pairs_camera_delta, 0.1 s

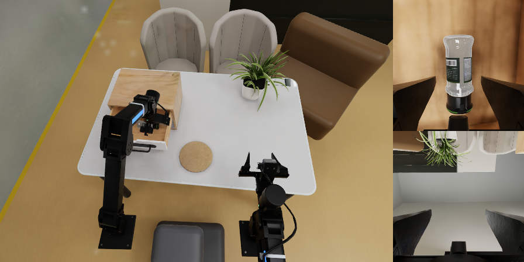R 240 92 805, 5 -83 56, -100 -4 3, 84. L -246 -37 1104, -19 31 93, 10 -94 34, 64. Camera 1090, -1 -51 -86

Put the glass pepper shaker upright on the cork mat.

L: position x=-2 y=+6 z=+15 rotation rx=-0.2 ry=+0.5 rz=-0.3 grip=-1
